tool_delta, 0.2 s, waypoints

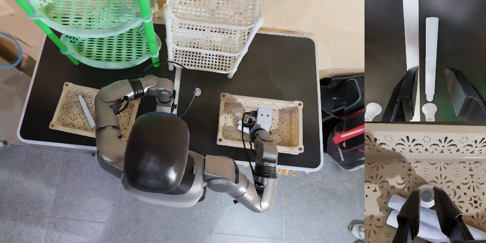R 286 844 219, 5 72 69, 100 2 -10, 17. L -53 860 254, -3 98 -20, -99 -1 10, 33. Camera 920, 2 97 24, 100 -2 0

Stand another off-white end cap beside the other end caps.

R523501476499501499483 L505496500500501501502
